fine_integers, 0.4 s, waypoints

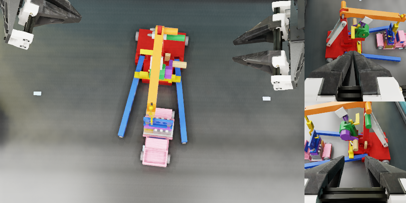R 124 -155 185, 6 90 -42, 100 -8 -1, 30. L 151 140 246, -8 -86 -50, -100 9 0, 0. Camera -149 -10 780, 27 2 -96, 3 -100 -1
12366,-15465,18460,-15958,-14624,-10015,2955,15066,13954,24620,15044,-16392,8648,0

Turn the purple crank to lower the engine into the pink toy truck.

12756,-15458,18885,-15954,-14617,-10158,3048,15439,13739,25092,14995,-16428,8695,0
